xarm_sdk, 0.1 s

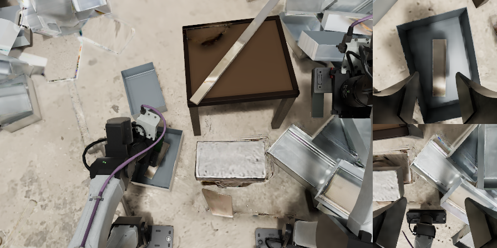R 274 -271 316, 45 -1 -89, -2 -100 0, 87. L 258 191 103, 61 -26 -75, -41 -91 -2, 55. Camera -9 -3 884, 40 10 -91, 4 -99 -10
right.set_servo_cartesian([273.6, -271.1, 315.9, 179.8, -26.5, -1.1])
right.set_gripper_position(850)
left.set_servo_cartesian([258.0, 191.1, 103.4, -178.5, -41.1, -25.3])
left.set_gripper_position(537)

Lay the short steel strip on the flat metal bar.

right.set_servo_cartesian([273.5, -271.0, 316.1, 179.8, -26.5, -1.0])
left.set_servo_cartesian([251.3, 191.1, 89.6, -179.9, -39.9, -24.9])
left.set_gripper_position(538)
